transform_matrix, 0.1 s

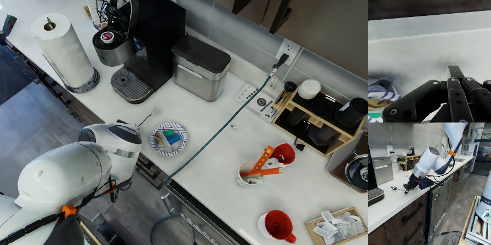R 505 264 29, 50 16 -85, -4 99 17, 3. Camera 323 -171 944, 34 30 -89, 67 -75 0
matrix: -0.863 -0.035 0.504 0.505 0.054 0.985 0.162 0.264 -0.503 0.167 -0.848 0.029; gripper: 0.003

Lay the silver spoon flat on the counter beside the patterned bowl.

matrix: -0.863 -0.035 0.504 0.509 0.054 0.985 0.162 0.268 -0.503 0.167 -0.848 0.023; gripper: 0.036
